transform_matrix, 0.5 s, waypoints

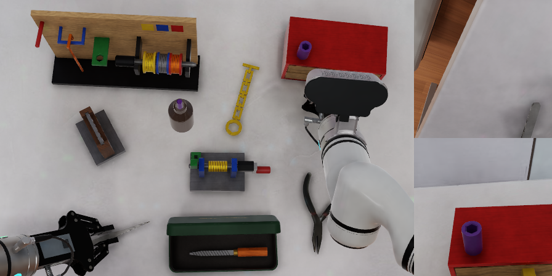R 492 -146 24, 70 -4 -72, -6 -100 0, 12. L 240 180 20, 29 -61 -74, 90 43 0, 13. Camera 157 26 916, 26 2 -96, 7 -100 0
right matrix: 0.715 -0.060 0.696 0.492 -0.044 -0.998 -0.040 -0.146 0.698 -0.002 -0.717 0.024; gripper: 0.012
left matrix: -0.321 0.903 0.287 0.240 0.666 0.430 -0.610 0.180 -0.674 -0.005 -0.739 0.020; gripper: 0.013

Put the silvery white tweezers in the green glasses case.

right matrix: 0.716 -0.059 0.696 0.491 -0.048 -0.998 -0.036 -0.146 0.696 -0.008 -0.718 0.023; gripper: 0.000
left matrix: -0.316 0.903 0.290 0.241 0.672 0.429 -0.603 0.177 -0.669 0.004 -0.743 0.013; gripper: 0.012
